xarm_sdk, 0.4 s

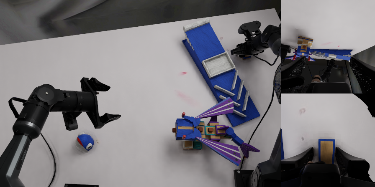R 524 -401 15, 40 6 -92, 14 -99 -1, 50. L 270 138 209, 20 -65 -74, 96 29 1, 99. Camera -4 -1 843, 42 6 -91, -8 -99 -10
right.set_servo_cartesian([524.1, -401.3, 15.5, -179.6, -23.6, 7.9])
right.set_gripper_position(424)
left.set_servo_cartesian([270.4, 138.1, 208.8, 179.6, 42.5, 106.5])
left.set_gripper_position(841)

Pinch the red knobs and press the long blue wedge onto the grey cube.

right.set_servo_cartesian([525.6, -403.0, 16.4, -179.7, -24.3, 7.8])
right.set_gripper_position(425)
left.set_servo_cartesian([270.3, 138.1, 208.5, 179.6, 42.5, 106.5])
left.set_gripper_position(850)
